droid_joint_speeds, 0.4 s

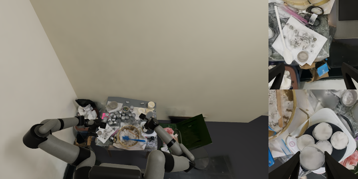R joints -20 49 -32 -129 -10 76 -59, 431 -166 126, 14 21 -97, 84 -54 0, 37. L joints 19 140 17 -139 52 2 -36, 350 232 155, -1 -30 -95, -100 5 -1, 89. Camera -68 -53 1177, 65 2 -76, 6 -100 3

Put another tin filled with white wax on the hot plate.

[0.36, 0.25, 0.35, -0.25, 0.11, -0.02, 0.07, 0.70, 0.00, 0.00, 0.00, 0.00, 0.00, 0.00, 0.00, 0.00]
